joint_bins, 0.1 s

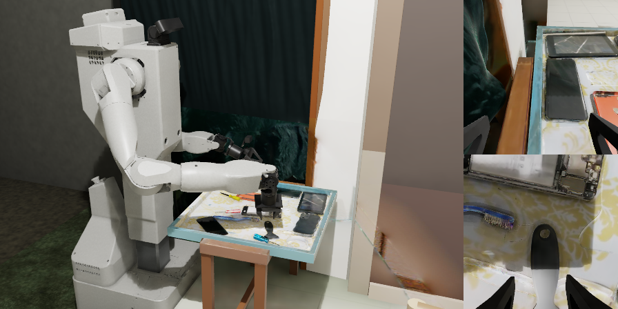R joints -40 -35 51 78 18 -8 81, 607 -136 52, -11 33 -94, 94 35 2, 45. L joints -31 3 3 -125 5 27 -1, 447 248 110, 93 2 -38, 3 -100 1, 89. Camera 1020 -1649 877, -33 88 -34, 94 35 0

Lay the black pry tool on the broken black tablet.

126 127 132 128 127 127 127 132 128 128 128 128 128 128 128 252
